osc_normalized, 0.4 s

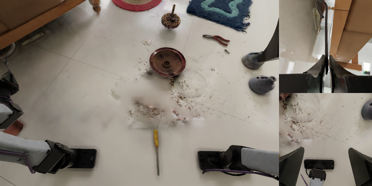R 276 -353 306, 47 1 -88, 1 -100 -1, 87. L 336 635 104, 79 58 -17, 12 13 98, 8. Camera 42 23 580, 40 2 -91, 2 -100 -1

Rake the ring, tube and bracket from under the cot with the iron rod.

[0.000, 0.000, 0.000, 0.000, 0.000, 0.000, -1.00, 0.200, 0.182, 0.069, 0.065, -0.091, -0.009, 1.00]
